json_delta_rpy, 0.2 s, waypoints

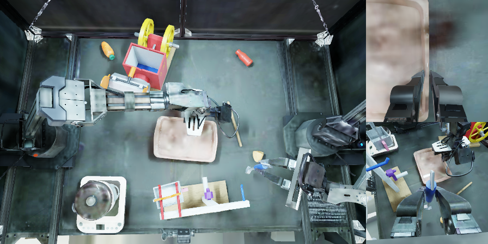R -102 -205 217, 32 81 -50, 93 -37 1, 15. L 72 -22 50, 0 3 -100, 100 -9 0, 6. Camera -122 33 850, 22 -4 -97, -1 -100 4

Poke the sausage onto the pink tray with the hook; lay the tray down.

{"right": {"position": {"x": 0.0, "y": 0.4, "z": 0.4}, "rotation": {"roll": -0.3, "pitch": 0.4, "yaw": 0.1}, "grip": 0.00}, "left": {"position": {"x": 0.3, "y": -3.3, "z": 19.4}, "rotation": {"roll": -1.4, "pitch": 0.2, "yaw": -0.1}, "grip": 0.00}}
